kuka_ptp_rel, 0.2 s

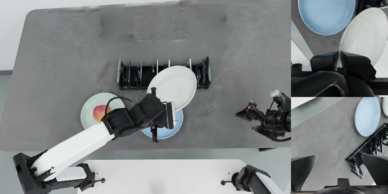R joints -23 67 63 -85 -34 4, 191 -280 180, 23 51 -83, 38 74 56, 87. L joints -57 83 73 -44 -3 39, 220 -11 189, 36 -48 -80, 92 2 40, 5. Camera -1 0 916, 36 8 -93, 2 -100 -7

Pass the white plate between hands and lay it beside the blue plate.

R: PTP_REL {A1 15.50, A2 2.96, A3 3.03, A4 4.64, A5 1.44, A6 9.26}
R: GRIP(88.0)
L: PTP_REL {A1 -3.95, A2 -3.20, A3 -4.25, A4 -2.98, A5 -5.45, A6 9.62}
L: GRIP(0.0)
